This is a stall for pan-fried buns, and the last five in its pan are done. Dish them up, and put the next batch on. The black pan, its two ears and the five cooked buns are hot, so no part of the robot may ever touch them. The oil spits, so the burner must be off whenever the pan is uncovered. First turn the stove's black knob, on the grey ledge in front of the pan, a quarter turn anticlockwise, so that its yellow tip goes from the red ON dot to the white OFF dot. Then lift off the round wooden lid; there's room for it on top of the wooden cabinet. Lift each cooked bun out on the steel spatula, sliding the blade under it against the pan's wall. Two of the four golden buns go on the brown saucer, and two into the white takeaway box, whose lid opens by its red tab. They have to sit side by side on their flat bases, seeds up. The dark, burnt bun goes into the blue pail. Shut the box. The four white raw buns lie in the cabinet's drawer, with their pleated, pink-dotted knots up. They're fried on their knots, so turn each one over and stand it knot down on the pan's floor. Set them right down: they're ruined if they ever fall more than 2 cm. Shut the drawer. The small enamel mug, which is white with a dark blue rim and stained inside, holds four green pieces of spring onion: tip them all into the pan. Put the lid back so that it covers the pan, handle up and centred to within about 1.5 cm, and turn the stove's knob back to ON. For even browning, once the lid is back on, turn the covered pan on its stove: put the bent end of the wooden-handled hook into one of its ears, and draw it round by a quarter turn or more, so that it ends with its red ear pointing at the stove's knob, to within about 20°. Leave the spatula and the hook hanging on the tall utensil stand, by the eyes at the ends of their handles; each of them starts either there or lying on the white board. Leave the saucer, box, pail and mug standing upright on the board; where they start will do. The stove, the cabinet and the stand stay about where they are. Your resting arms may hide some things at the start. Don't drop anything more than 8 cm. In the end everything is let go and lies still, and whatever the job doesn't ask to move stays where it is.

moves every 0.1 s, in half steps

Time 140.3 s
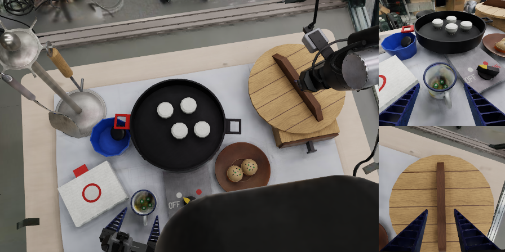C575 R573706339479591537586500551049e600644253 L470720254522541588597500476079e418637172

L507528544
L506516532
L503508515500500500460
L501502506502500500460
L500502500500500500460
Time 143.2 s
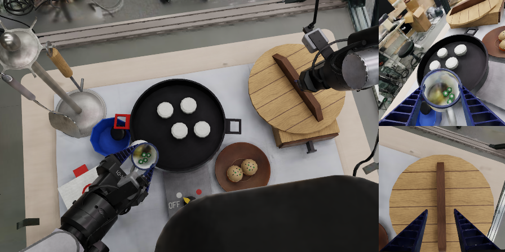C575 R573706339479591537586500551049e600644253 L474697286550544574559546433060e399626198

L501492553510530522490e487482565
L499496553510528522490
L499494555512528523490
L499498555510528522490
L498500551510526520490
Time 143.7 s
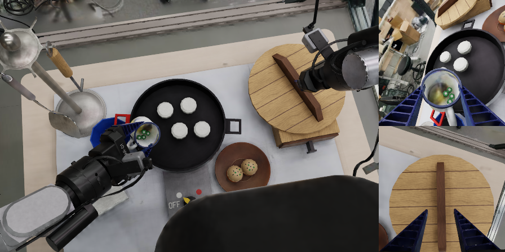C575 R573706339479591537586500551049e600644253 L474697299559549564530560426060e397622215

L497498534507516514490
L499500526504512511490
L501500525504514511490
L498498528506512511490
L500498520504510509490
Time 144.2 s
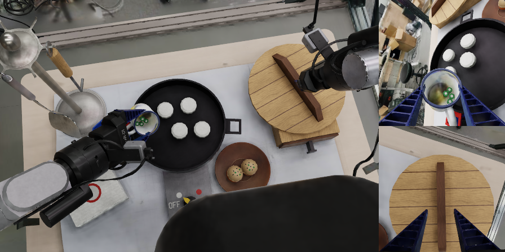C575 R573706339479591537586500551049e600644253 L474698306561553559515565426060e398619223

L503498517503510507490
L502498513504506503490
L502498511504504503490
L500498510503504505490
L501496515503506507490
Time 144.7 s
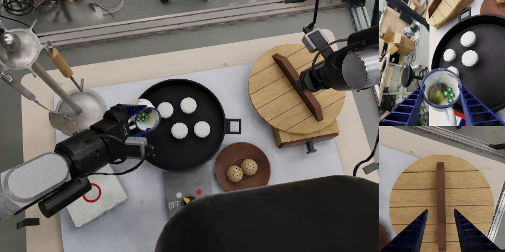C575 R573706339479591537586500551049e600644253 L474698308562554556508567426060e398618226

L501498515503506505490
L500498510
L499498506
L500496502
L502496502
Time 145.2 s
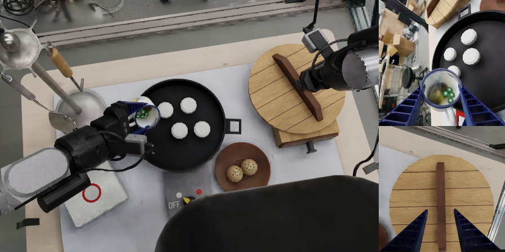C575 R573706339479591537586500551049e600644253 L474698310563555556506568427060e399618228

L502496502
L502496502
L502496502
L502496502
L502496502
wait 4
R500510500 L502500498505500505490
R500522500 L505502497512500511490
R500544498 L507508487521502517490
R501560496 L508512483526502522490
R501554494 L512516480528500522490
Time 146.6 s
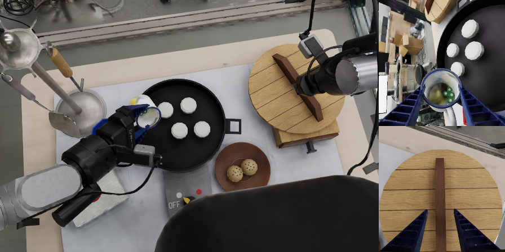C575 R573714339479590537586499551049e598645252 L475698309555552566495580441060e400618229

R501538496 L514514480528500522490
R500520500498500500460 L512516482526500522490
R500508500498500500460 L510518482526500522490
R498500502500500500464 L509518484528500522490
R500500498500500500483 L505520485528500524490
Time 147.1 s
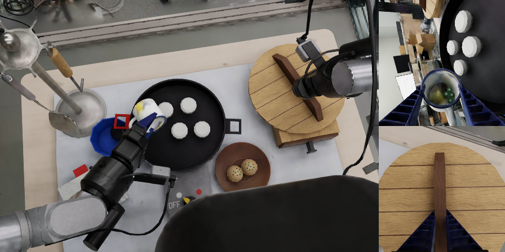C575 R574718339479591536586500551018e597646253 L478701306545542578477591465060e404627228

R500500498500500500483 L505520485528500524490
R500500500500500500483 L505518487528500524490
R500490500 L503518486528498522490
R500480500 L503516486528498522490e532548474
R500458502 L503516484528500524490
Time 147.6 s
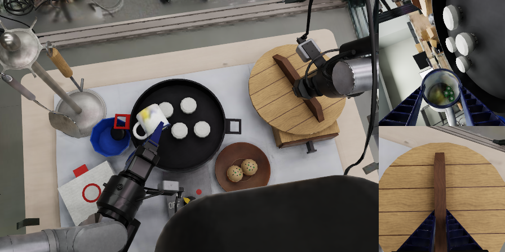C575 R573716338479591535586500551018e598645253 L480703303538528588458590490060e412638224

R499442506 L500512490528498524490
R500448508 L502512490530498524490
R499462506 L505512487528500524490
R499478506 L500512490517500518490
R499490506 L497510493509500508490
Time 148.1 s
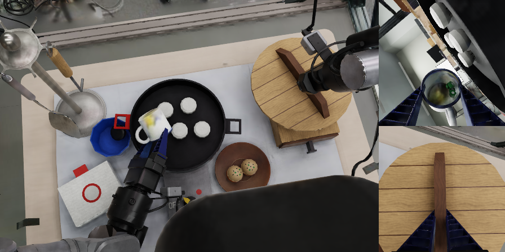C575 R573708338479591535586500551018e600644253 L481704302534514593442581509060e420646221

R499494504 L499506496
R499494504 L499506496
R499494504 L498504498
R501496504 L498504498
R501496504 L498502502489500494490
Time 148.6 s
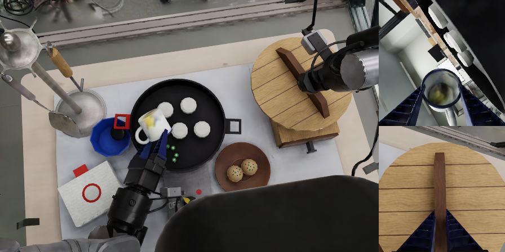C575 R573708339479591535586500551018e600644253 L481705301534514593443581508060e419646221

R499496504 L495500503479500485490
R499496504 L494492509473500480490
R499496504 L496490511472500478490
R499496504 L496488511472500476490
R499496504 L494488511472500476490
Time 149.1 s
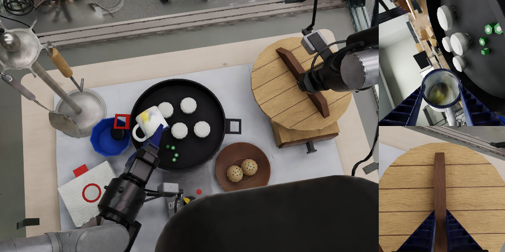C575 R573708339479591535586500551018e600644253 L479705303538531587459590486060e411638223

R499498504 L494488511470500476490
R502498502 L496486511470500476490
L496484511472500476490
L493482513472500478490e473460505
L493482513472500478490
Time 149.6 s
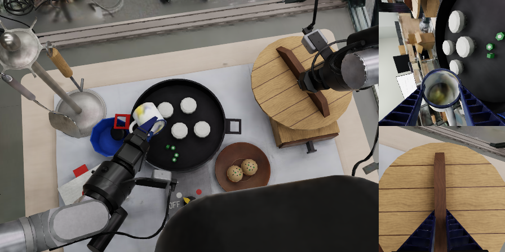C575 R574707339479591536586500551018e600644253 L477703305545545577478589461060e404628226

L493480513472500476490
L491484513470502476490
L491484514470500477490
L489484516472500478490
L489486514474500478490
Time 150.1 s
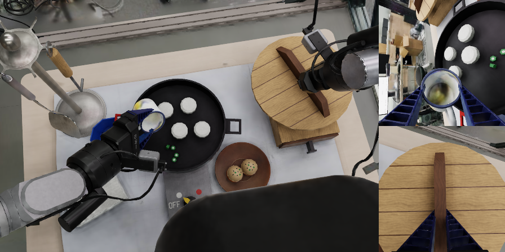C575 R574707339479591536586500551018e600644253 L477699307557553563497578437060e400619228

L484490507476494479490
L486490497478490477490
L490494482480484478490
L490496471484480478490
L499494455487476475490
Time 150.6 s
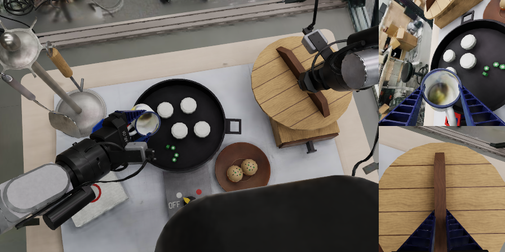C575 R574707339479591536586500551018e600644253 L474697304560551562521564426060e398620220

L497496446489472475490
L498498442491472476490
L499496445491472476490
L501498445491470476490
L501500445491470476490e527534399
